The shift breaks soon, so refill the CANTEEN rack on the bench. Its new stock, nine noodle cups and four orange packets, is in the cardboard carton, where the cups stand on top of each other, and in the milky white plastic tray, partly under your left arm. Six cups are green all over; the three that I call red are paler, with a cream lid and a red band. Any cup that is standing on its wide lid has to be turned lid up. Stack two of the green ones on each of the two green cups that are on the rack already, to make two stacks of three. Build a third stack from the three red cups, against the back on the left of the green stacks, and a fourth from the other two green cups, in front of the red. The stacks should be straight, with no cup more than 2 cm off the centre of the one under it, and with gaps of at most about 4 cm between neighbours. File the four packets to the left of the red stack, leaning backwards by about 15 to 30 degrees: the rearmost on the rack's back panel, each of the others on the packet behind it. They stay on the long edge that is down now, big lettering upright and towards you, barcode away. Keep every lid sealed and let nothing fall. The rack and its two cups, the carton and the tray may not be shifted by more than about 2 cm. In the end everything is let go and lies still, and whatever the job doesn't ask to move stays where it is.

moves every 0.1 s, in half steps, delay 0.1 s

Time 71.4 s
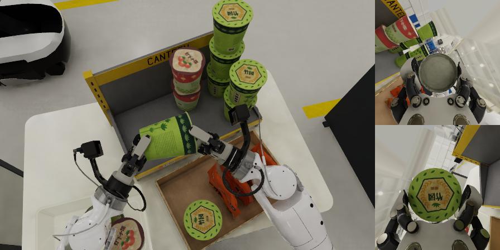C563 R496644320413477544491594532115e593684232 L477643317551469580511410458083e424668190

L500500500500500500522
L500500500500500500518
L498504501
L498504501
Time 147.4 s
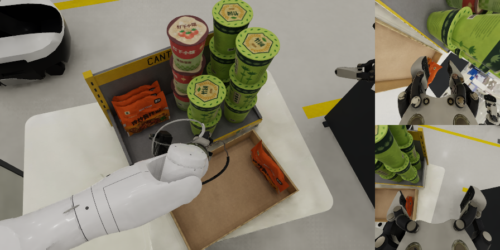C563 R596624358459558570586499551125e655611246 L518677323529577557531436571044e432616250

L599528465492542508500
L597530470490540508500e564510532
L599530477490540508500e574506533
L599530486488542507500
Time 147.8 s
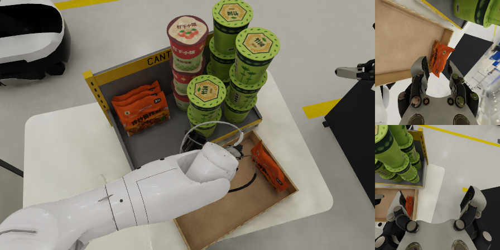C563 R596624358459558570586499551125e655611246 L539683316540582540555443562044e445616256

L596530491488542507500
L582524504490536508500
L572522509490532508500e604472514
L550514514493522504500e587468507
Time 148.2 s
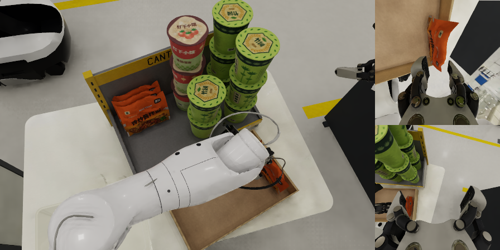C563 R596624358459558570586499551125e655611246 L559688313546587518573452548044e463615261

L530508519498514506500
L510504515501506504500
L502500507
L497500503
